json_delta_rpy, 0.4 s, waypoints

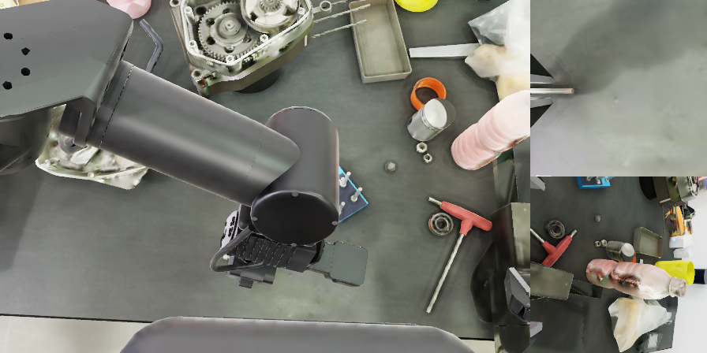R 256 -322 143, 78 24 -58, 28 -96 -3, 107. L 250 52 26, 3 21 -98, -99 15 1, 14. Camera 148 14 778, 29 2 -96, 5 -100 0

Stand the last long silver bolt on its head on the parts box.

{"left": {"position": {"x": -0.8, "y": 0.3, "z": -9.3}, "rotation": {"roll": 0.1, "pitch": 0.1, "yaw": 0.0}, "grip": 0.13}}
